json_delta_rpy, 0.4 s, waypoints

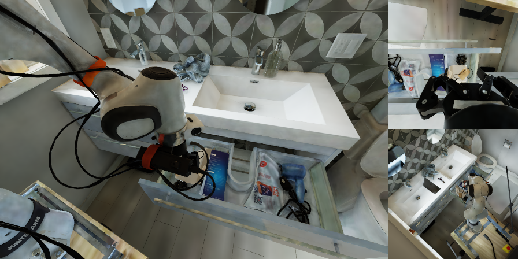R 335 -292 -28, -5 -1 -100, -17 99 0, 87. Camera 122 -491 451, 61 35 -71, 45 -89 -5

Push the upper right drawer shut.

{"arm": {"position": {"x": -31.0, "y": -13.2, "z": 1.0}, "rotation": {"roll": -0.1, "pitch": -0.5, "yaw": 0.1}, "grip": 0.87}}
